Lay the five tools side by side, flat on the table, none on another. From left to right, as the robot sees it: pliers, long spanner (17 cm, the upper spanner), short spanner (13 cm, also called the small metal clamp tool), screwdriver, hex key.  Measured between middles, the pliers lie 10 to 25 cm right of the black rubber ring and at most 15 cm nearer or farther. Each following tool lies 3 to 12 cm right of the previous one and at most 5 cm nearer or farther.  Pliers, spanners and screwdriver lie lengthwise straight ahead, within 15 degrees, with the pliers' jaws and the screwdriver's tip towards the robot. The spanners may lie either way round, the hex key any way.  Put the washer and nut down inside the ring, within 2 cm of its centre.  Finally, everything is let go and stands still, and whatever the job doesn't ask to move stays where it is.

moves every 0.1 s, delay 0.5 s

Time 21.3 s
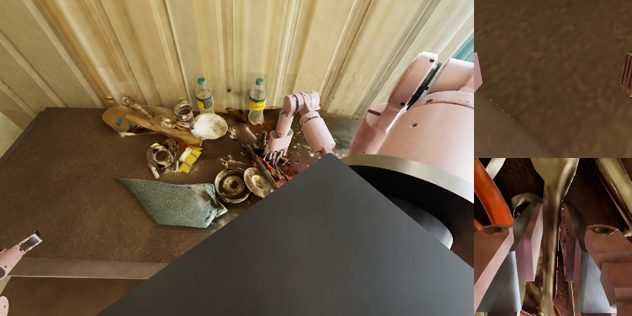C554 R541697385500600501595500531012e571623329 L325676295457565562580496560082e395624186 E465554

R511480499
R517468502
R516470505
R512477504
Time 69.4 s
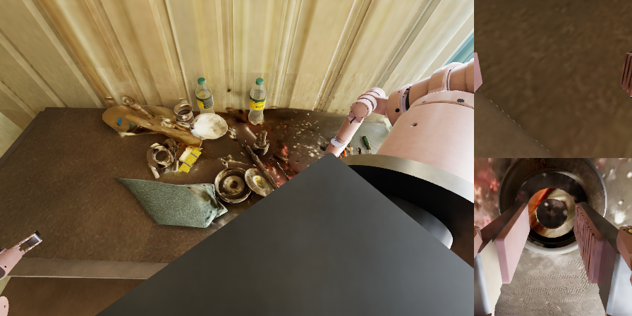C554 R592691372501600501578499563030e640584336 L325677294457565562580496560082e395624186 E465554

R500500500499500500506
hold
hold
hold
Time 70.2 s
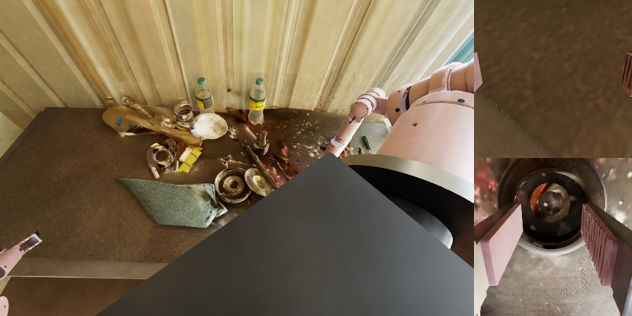C554 R592691372501600500578499563040e640583337 L325677294457565562580496560082e395624186 E465554

R448464526e471503547
R444466527
R443468527
R443469528
R441474530501497501500
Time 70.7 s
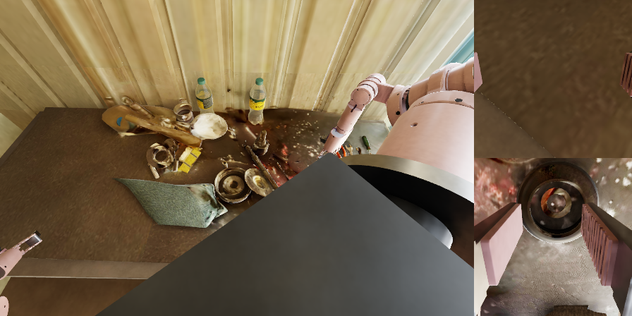C554 R584677376502600499579499562040e636580346 L325677294457565562580496560082e395624186 E465554

R438478531501496501500
R435486529501495501500
R432492528500494502500
R432496527500493502500
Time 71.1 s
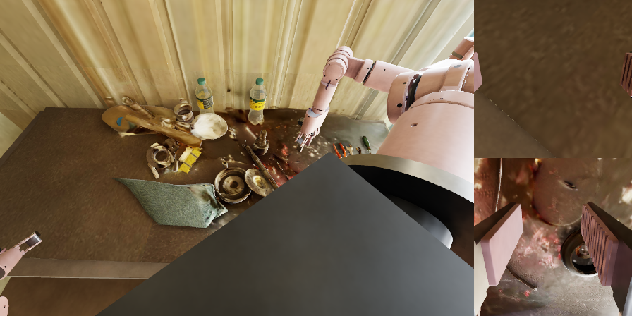C554 R557663387501600499577500563040e616581367 L325677294457565562580496560082e395624186 E465554

R434497527500493501500
R441508524500494501500
R446519520499495501500
R470535510499497500500
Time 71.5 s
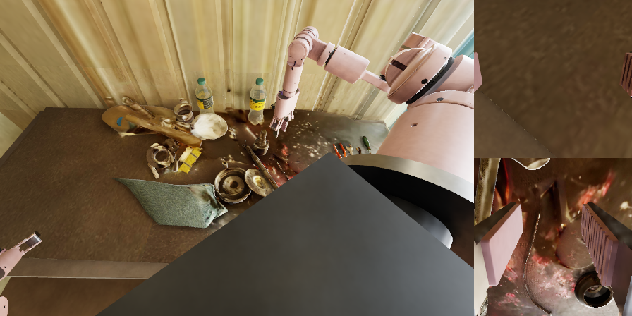C554 R535658399501600501573499568040e594584376 L324677294457565562580496560082e395624186 E465554

R488545501
R500542498
R501533497
R501517499
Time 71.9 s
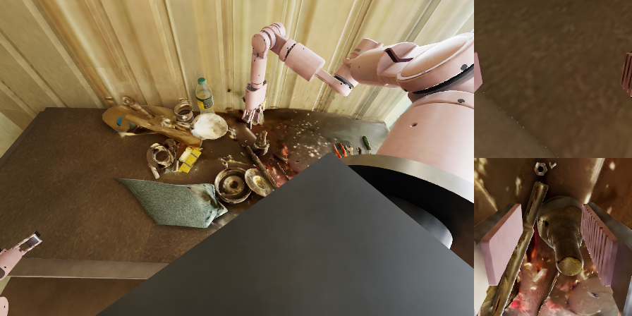C554 R510663410500600501567499575040e569587376 L324677294457566562580496560082e395624186 E464554

R500504499
hold
hold
hold
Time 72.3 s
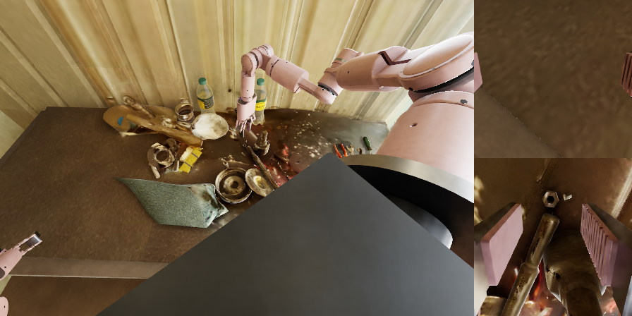C554 R507679411500600501566499575040e560590373 L324677294457565562580496560082e395624186 E464554

hold
R500503499500493500492
R499506499500486500492
R498507499500482500494
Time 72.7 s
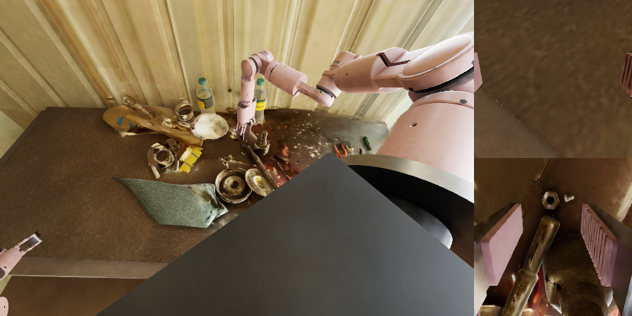C554 R507680410500600501566499575040e560591372 L324677294457565562580496560082e395624186 E464554

R498508499500480500500
R498508499500480500500
R498508499499480500500
R498509499499479500500
R498509498500479500500
R498508498500479500500
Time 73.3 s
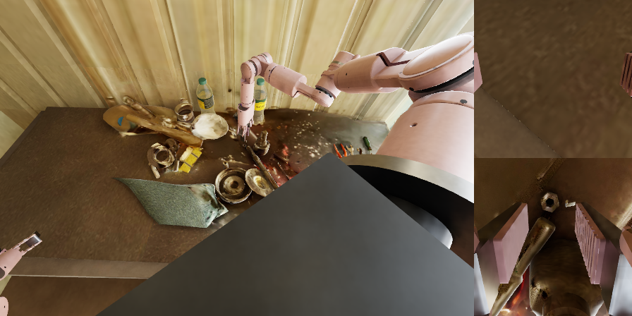C554 R507684410500600501544499590032e559591372 L324677294457565562580496560082e395624186 E464554

R498508499500480500500
R498507499500484500500
R499506499500487500500
R499503499500493500500
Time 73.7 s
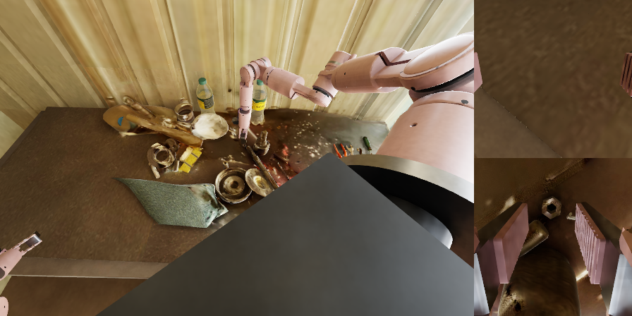C554 R506688410500600501509499600032e557591371 L324677294457565562580496560082e395624186 E464554

hold
hold
hold
hold
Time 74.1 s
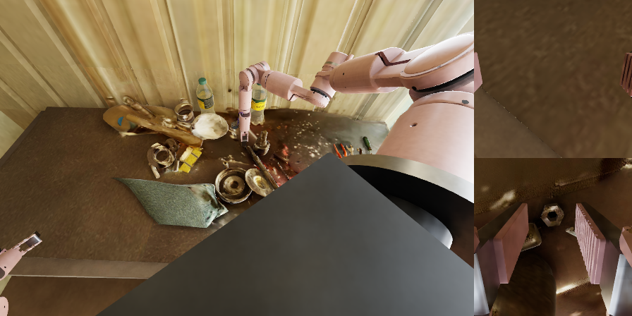C554 R506690409500600501487499599032e556591371 L324677294457565562580496560082e395624186 E464554

R500505501
R501511501
R500512500
R500511499
R500509499
R501507500
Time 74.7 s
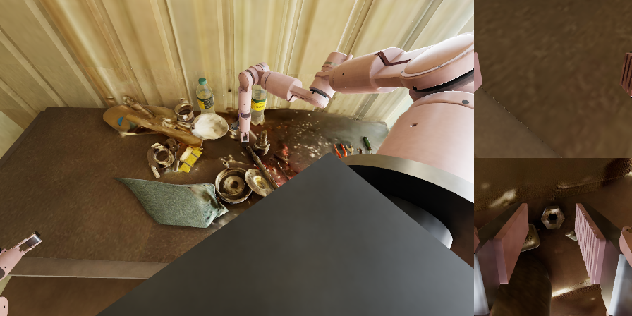C554 R505692409500600501486499599032e555591370 L324677294457565562580496560082e395624186 E464554

R501504500
R501503500
hold
hold
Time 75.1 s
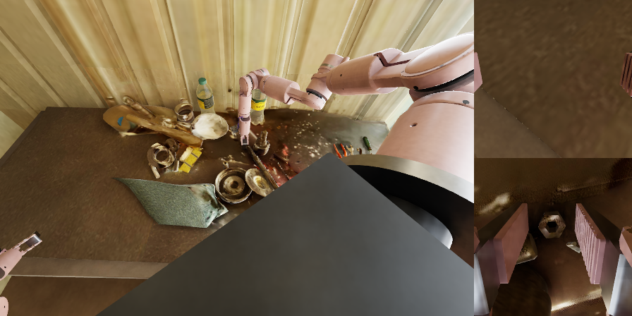C554 R506696409500600500486499599032e552592369 L324677294457565562580496560082e395624186 E464554

hold
hold
hold
hold
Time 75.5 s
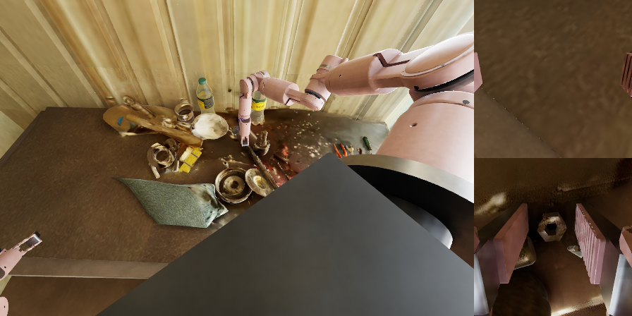C554 R506698409500600500486499599032e552592369 L324677294457565562580496560082e395624186 E464554

hold
hold
R500499500500500500493
R500499500500500500493
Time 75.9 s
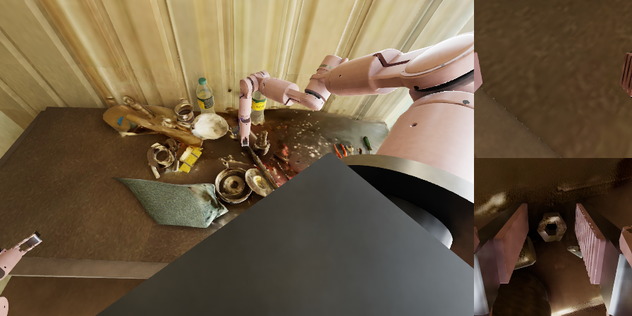C554 R506698409500600500486499599032e552592369 L324677294457565562580496560082e395624186 E464554

R500500500500500500487
R500500500500500500487
R500499500500500500487
R500499500500500500489
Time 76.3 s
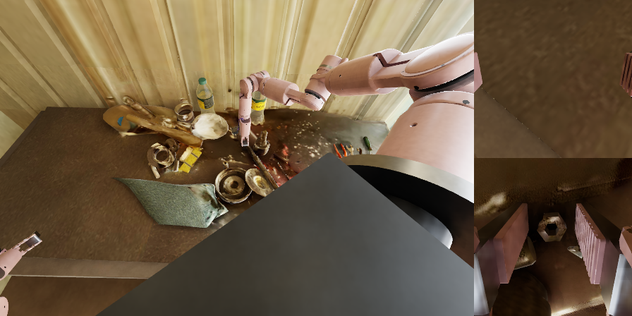C554 R506698409500600500486500599028e552592369 L324677294457565562580496560082e395624186 E464554

R500500500500500500493
R500500500500500500493
R499494499500500500493
R498488500
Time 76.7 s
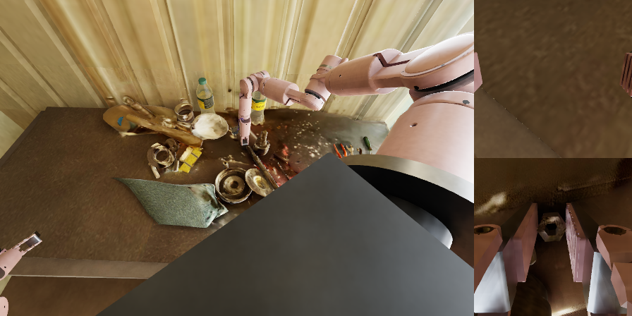C554 R506698409500600500486500599019e552592369 L324677294457565562580496560082e395624186 E464554

R497476500
R498466500
R501459502
R502455502
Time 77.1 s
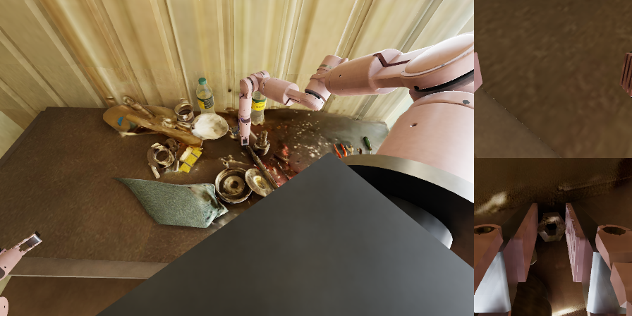C554 R505696409500600500485500599018e553592370 L324677294457565562580496560082e395624186 E464554

R502465503
R502476502
R500488501
R500497501
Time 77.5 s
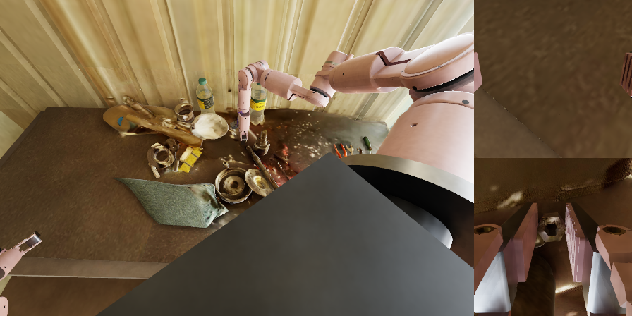C554 R505682408500600500485500599018e557590372 L324677294457565562580496560082e395624186 E464554

hold
hold
R504485499500503500490
R509471497500507500490
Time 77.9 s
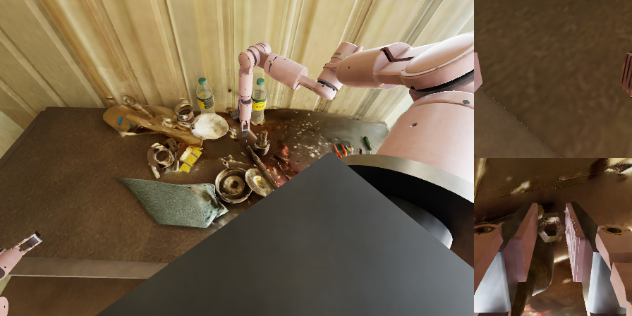C554 R506673409500600500485500599018e561587375 L324677294457565562580496560082e395624186 E464554

R525464491501513500490
R540463484500518500490
R554480480500519500490
R561496477501519499490
R565503475500518498490
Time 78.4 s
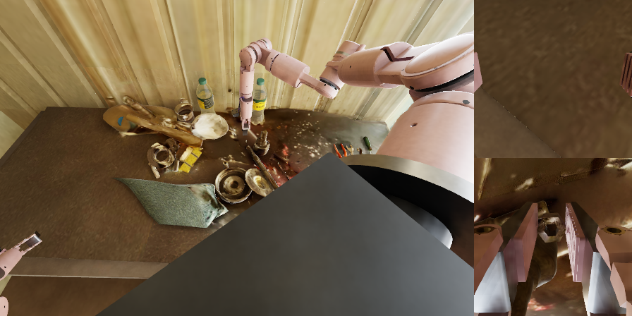C554 R507667408500600500490500600018e566587376 L324677294457565562580496560082e395624186 E465554

R564504475500518499490
R563510475500518499490
R564516474500518498490
R562523474500517498490
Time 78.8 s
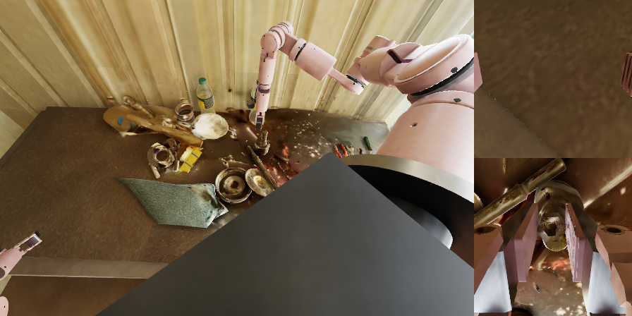C554 R530658398499600500523500597018e591583376 L325677294457565562580496560082e395624186 E465554

R562528474500516498490
R561531474499516498490
R558532473499517499490e539523439
R554533474500517500490e532521436
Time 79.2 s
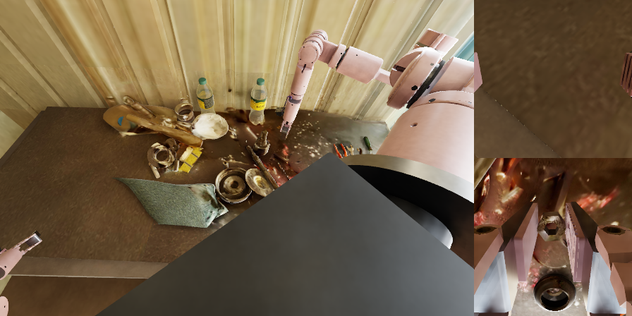C554 R552661390498600501547500588018e614579370 L325677294457565562580496560082e395624186 E465554

R552533475499517500490
R534530483499511500490
R516527492500505500490
R505515497e497510490
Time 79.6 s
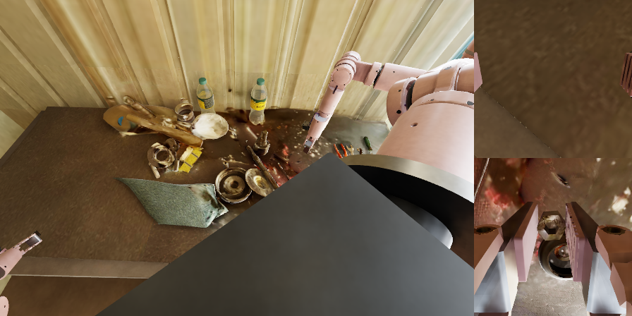C554 R580675379500600501569499572018e635579350 L325676295457565562580496560082e395624186 E465554

R501504498e497507495
hold
hold
hold
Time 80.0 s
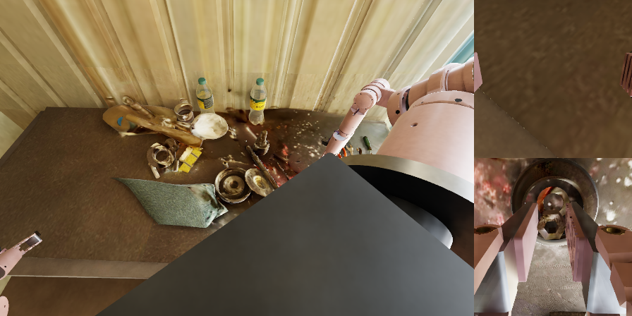C554 R592686373500600501578499563018e641583335 L325676295457565562580496560082e395624186 E465554

R499504501
R498509502
R498514501
R499517500
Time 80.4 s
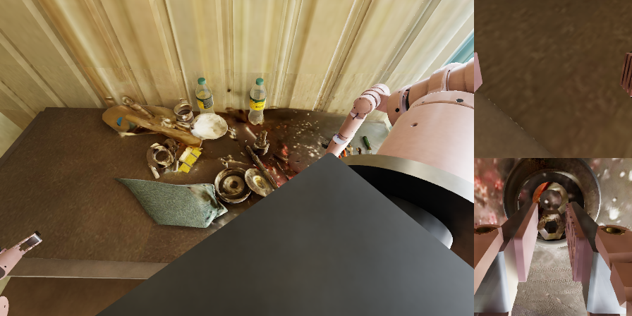C554 R592687373500600501578500562018e640585334 L325676295457565562580496560082e395624186 E465554

R500514500
R500511500
R499507500
R499504499
hold
